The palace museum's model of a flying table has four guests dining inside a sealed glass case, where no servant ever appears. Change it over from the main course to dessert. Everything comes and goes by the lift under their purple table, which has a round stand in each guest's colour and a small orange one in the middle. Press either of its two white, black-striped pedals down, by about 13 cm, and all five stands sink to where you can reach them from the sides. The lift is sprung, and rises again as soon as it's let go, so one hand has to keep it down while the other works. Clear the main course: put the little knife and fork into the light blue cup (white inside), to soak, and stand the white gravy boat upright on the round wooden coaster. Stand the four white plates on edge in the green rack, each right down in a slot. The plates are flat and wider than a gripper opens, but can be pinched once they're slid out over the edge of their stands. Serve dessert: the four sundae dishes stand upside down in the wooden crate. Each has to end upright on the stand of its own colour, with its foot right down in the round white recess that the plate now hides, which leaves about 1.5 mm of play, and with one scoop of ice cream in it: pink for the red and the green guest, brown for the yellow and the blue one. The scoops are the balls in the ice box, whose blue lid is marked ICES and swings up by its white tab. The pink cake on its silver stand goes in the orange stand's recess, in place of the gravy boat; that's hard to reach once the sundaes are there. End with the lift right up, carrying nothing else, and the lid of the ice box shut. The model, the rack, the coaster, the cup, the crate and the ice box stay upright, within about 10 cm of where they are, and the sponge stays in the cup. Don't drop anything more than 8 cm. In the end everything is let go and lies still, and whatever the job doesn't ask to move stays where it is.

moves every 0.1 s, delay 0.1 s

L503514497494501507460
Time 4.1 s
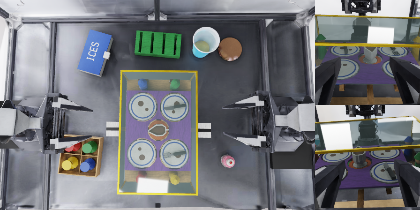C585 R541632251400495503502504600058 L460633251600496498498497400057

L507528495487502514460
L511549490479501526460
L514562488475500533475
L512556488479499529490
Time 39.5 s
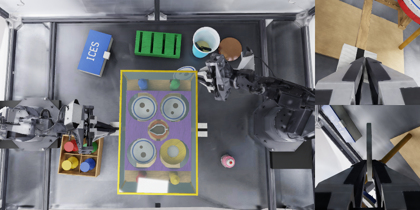C585 R527673293429565525540568438006 L465682245588546493511463408000

R477508549503474467496
R481508550506474466496
R479504549511476466496
R477500548515478467496
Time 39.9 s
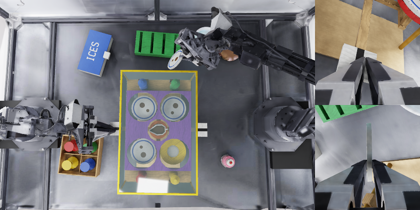C585 R520679310457590507581542459006 L465682245588546493511463408000

R470490542521481470496
R461483534524483473496
R467490519518488481496
R478502507511493488496
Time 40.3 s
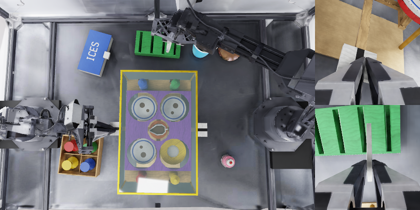C585 R511680325491597521598512485006 L465682245588546493511463408000

R489506502505497494496
R495504502502499498495
R496495501
R495489501
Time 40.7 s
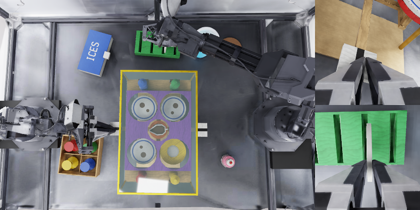C585 R508686326500597525599502490006 L465682245588546493511463408000

R495487500
R495486500
R495486500
R495486500
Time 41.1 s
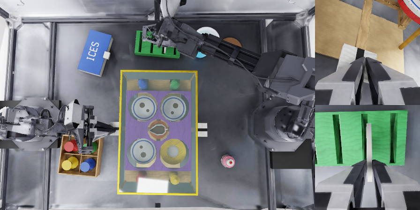C585 R508687326501597525599502490006 L465682245588546493511463408000

R497488500
R497489499
R498490500
R498491499
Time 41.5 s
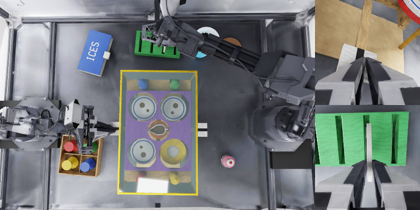C585 R507686326500597526599503490006 L465682245588546493511463408000

R499493499
R499497498
R500499499
hold
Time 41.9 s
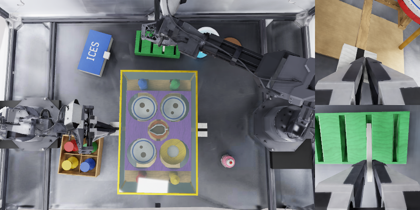C585 R507684326498596527599504490006 L465682245588546493511463408000

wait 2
R500501503501500500495
R500502506502500500495
R500504507503501499495
R500507507
R500510504
